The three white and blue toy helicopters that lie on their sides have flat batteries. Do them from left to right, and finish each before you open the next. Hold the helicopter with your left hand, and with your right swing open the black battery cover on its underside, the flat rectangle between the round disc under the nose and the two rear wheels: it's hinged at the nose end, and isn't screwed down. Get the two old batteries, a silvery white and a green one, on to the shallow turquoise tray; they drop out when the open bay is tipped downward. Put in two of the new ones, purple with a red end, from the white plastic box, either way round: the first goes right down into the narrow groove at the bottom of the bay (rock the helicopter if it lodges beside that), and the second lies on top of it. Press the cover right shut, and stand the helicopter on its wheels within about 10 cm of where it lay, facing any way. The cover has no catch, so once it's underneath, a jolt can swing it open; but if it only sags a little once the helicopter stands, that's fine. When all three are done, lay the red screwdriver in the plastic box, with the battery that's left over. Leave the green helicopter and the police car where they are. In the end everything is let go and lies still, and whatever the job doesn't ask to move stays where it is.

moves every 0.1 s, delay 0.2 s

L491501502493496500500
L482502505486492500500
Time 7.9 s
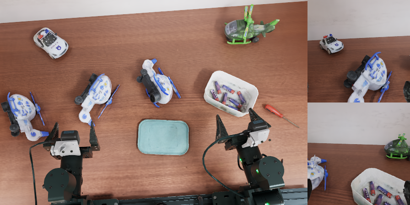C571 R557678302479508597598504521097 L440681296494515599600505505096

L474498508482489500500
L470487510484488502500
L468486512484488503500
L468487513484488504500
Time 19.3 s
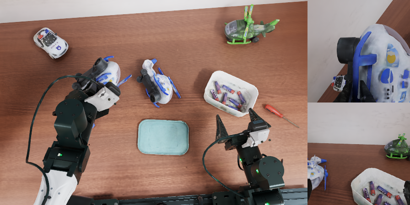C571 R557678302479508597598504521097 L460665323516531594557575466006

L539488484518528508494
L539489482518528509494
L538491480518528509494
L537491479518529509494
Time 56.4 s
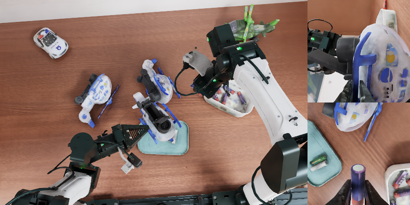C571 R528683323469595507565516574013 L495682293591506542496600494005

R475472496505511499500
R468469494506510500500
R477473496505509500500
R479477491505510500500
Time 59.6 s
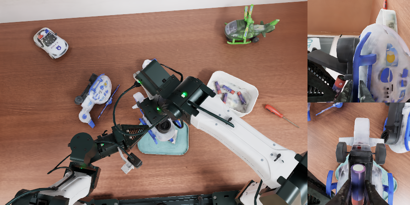C571 R498675305471593521580511559013 L495682293591506542496600494005

R499506501500501499500
R498510502500502498500
R498511503500502498500
R498511503
R498514503
R499512501
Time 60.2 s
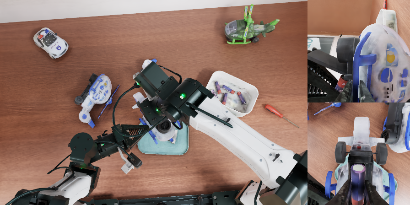C571 R498676305472593522581510558013 L495682293591506542496600494005

R500510501
R501507500
R502505499
R503503498
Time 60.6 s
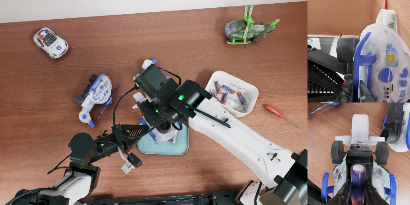C571 R498678305473594522581510558013 L495682293591506542496600494005

R502500498
R501498499
hold
hold
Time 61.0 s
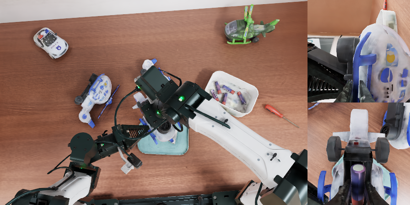C571 R499679304474594521581509558013 L495682292591506541496600494005

L499500502
L499500502
hold
R500499500500501500514
R500499500500500500510
R499500501
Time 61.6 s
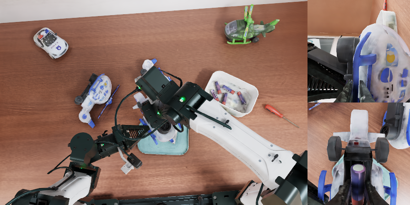C571 R499679304474594522581510558021 L495682293591506541496600494005

hold
hold
hold
hold
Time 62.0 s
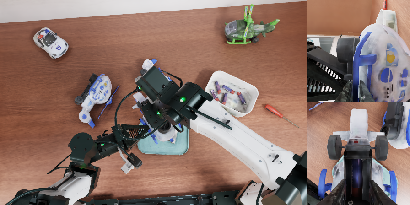C571 R499679304474594522581510557023 L495682293591506541496600494005

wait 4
R505488503500501499500
R510477506
R515473519502503499500
R520476531503504498500
R519485530502504497500
R524498529501503495500
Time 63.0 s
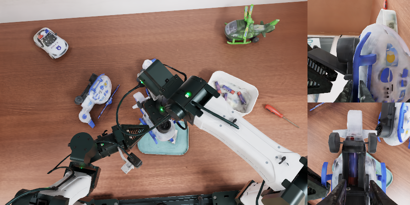C571 R503671307476594523583508555023 L495682293591506541496600494005

R530505528500502493500
R536507530500503492500
R537512525500502492500
R538517518500501492500
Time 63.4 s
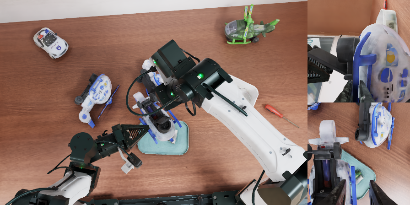C571 R513670316483596524586503551023 L495682293591506541496600494005

R541522513499501492500
R543527509498501492505
R544525508498502492505
R544522506499502492500
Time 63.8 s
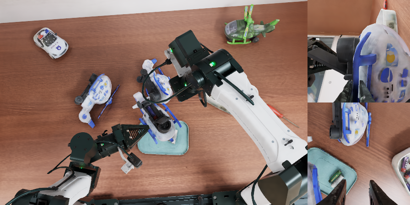C571 R525677321491597522588498548026 L495682293591506541496600494005

R543520506500502493500
R544520505500501493500
R544520505499501493500
R544521503499501493500
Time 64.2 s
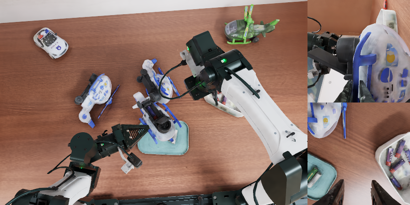C571 R537683323497598521589493545027 L495682293591506541496600494005

R544521503499502493500
R544522501498502492500
R544523500498502492500
R543525500498501492500
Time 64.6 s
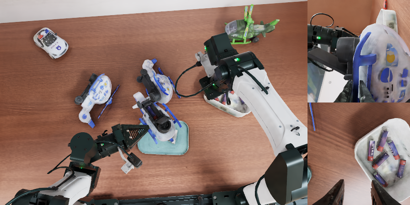C571 R551690326505598520590487541027 L495682293591506541496600494005

R544527498497501492500
R543529498497501493500
R542532498496501493500
R537532497495501493500
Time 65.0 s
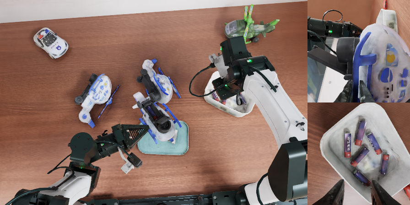C571 R564696328512597521590481538028 L495682293591506541496600494005

R532534496495501494500
R527533496495500495500
R524530495495500496500
R519526493495500497500
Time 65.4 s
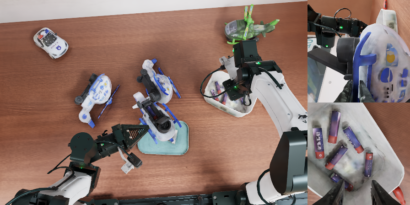C571 R573704329517596520590477537028 L495682293591506541496600494005

R514523493495500497500
R511523494496500498500
R510523494496501499500
R510522492495501499500
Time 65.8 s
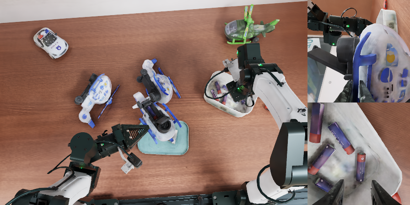C571 R575708330518596520589475538028 L495682293591506541496600494005

R509520492496501499500
R508519493496501499500
R509520493496501499500
R508519493496501499500
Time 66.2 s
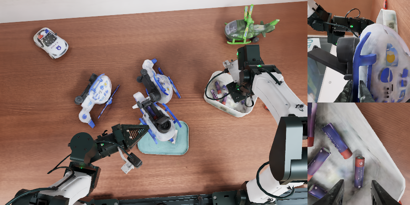C571 R577711331519596519589475537028 L495682293591506541496600494005

R507516491496501499500
R506513491496501499500
R506512491496501499500
R506511491497501500500
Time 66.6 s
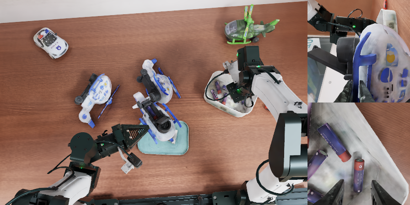C571 R577713331519596519589475537028 L495682293591506541496600494005

R506511492497501500500
R504509493497500500500
R502506496
R501503498
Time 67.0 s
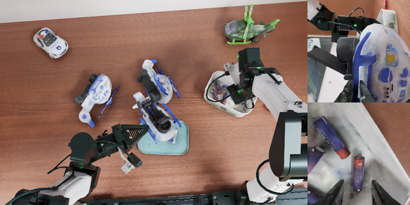C571 R578715329519597517590476537028 L495682293591506541496600494005

hold
hold
hold
hold
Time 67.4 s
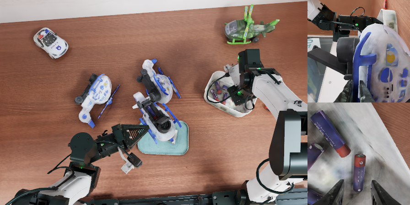C571 R579715329520597516589476538028 L495682293591506541496600494005

R502507501500502500500
R504513501500504500500
R504516500499504500500
R504514499499504500500
R503511501500503500500
R503509501
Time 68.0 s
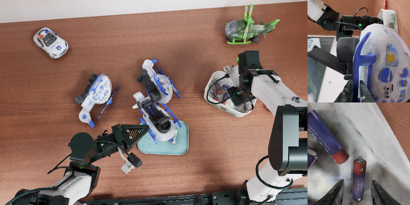C571 R580720329520597515590476537028 L495682293591506541496600494005

R502505500500502500495
R501503499500502500495
R501502499500502500492
R501502499500502500493
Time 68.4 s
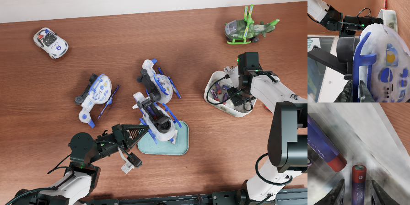C571 R580722330520597516590476536022 L495682293591506541496600494005

R501502498500502500495
R501501499
R501501499
hold
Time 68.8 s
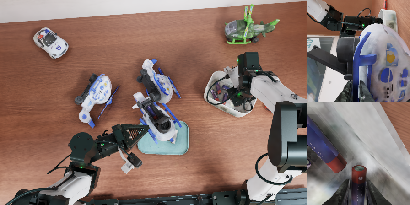C571 R580722330520597516590476535016 L495682293591506541496600494005

hold
hold
hold
R500501499499500500495
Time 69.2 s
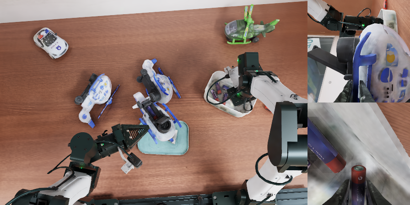C571 R580722330520597516591476534016 L495682293591506541496600494005

R500501499499500500495
R500501499499500500494
R500501499499500500495
R500501499499500500495
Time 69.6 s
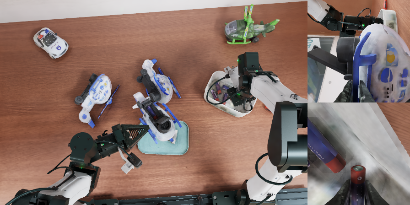C571 R580722330520597516591476534013 L495682293591506541496600494005

R496485503501500500506
R493470507503500500500
R488457510505500500500
R483444516509499500500
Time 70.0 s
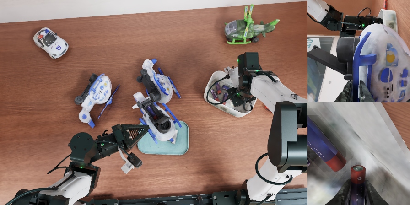C571 R580722327520597512591477534013 L495682293591506541496600494005

R470435518511497502500
R459434516510496504500
R446438511509495507500
R437441508508494510500
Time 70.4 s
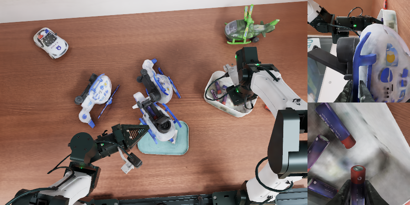C571 R575710326520598509591478536013 L495682293591506541496600494005

R431441505508494512500
R428440503508495514500
R435445502509496514500
R442451502509497513500
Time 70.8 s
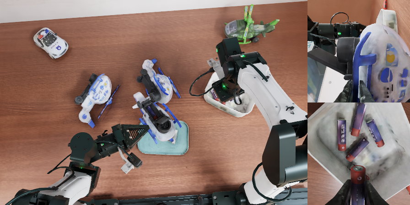C571 R557698325515599508589483543013 L495682293591506541496600494005

R447454500508497512500
R458461501507498511500
R458462500507497511500
R457462497506497511500
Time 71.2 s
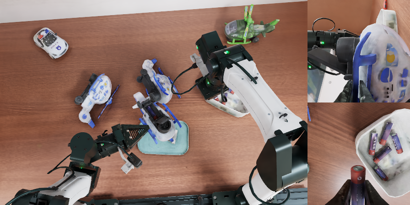C571 R542689324507599511588488545013 L495682293591506541496600494005

R450460495506495512500
R458466497505496511500
R459468495504496510500
R456469493503496510500
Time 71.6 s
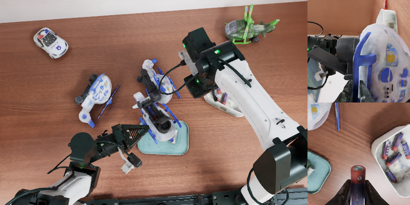C571 R533682323502599514588492548013 L495682293591506541496600494005

R449468491503495511500
R458472492502496510500
R460475488502497510500
R458477483501496510500
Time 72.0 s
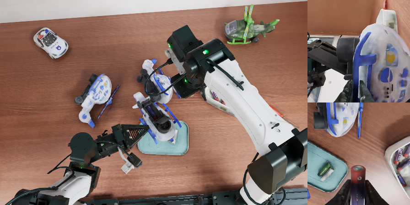C571 R521676320496599514586496551013 L495682293591506541496600494005

R451475478501495511500
R460478482501496510500
R465482481501497510500
R469486480500497509500
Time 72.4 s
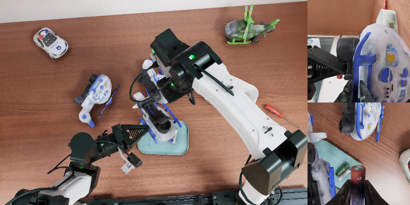C571 R511673315491599514584500554013 L495682293591506541496600494005

R469487477500496508500
R472488479500496508500
R477488483501497508500
R482491486501498507500
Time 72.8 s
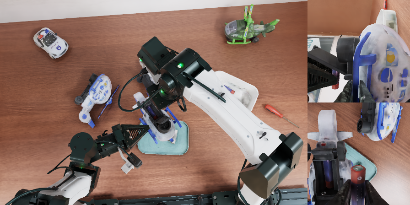C571 R504673311488599512583503555013 L495682293591506541496600494005

R485494486500498506500
R487494487500498506500
R487494487501497506500
R488493487501497506500
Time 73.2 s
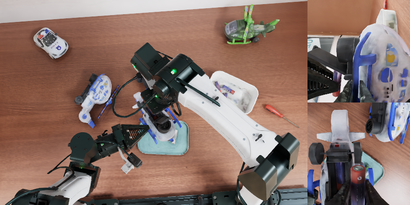C571 R502675309488599512583504555013 L495682293591506541496600494005

R488492487501497507500
R489489488502497507500
R490487489502497507500
R490485489501497506500
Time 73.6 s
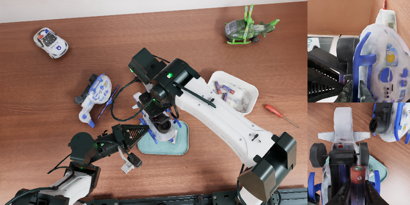C571 R501678308487599511583504555013 L495682293591507541496600493005

R491483491502497506500 L500498499
R491482492502497507500
R491483492502497507500
R491483492502497506500
R493484493502497506500
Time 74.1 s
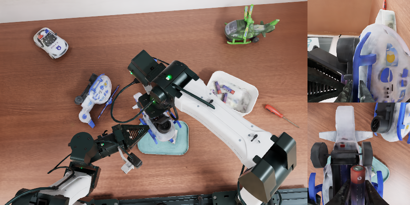C571 R500678307486598511583505556013 L495682293591507541496600493005

R495488495501498504500
R497493498
R498497500
R499498501
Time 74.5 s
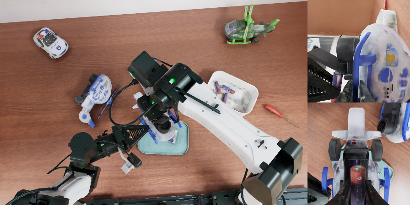C571 R499675305482598512582508557013 L495681293591506541496600494005

R499498501
R499498501
R499498502
hold
hold
